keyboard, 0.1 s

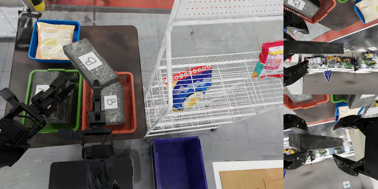R -118 673 267, -11 9 99, 17 -98 11, 50. L -199 658 283, 54 27 80, 22 -96 17, 78. Camera 867, 8 94 33, 100 -9 0

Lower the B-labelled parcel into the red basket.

R> x42 L> d3 f1 w7
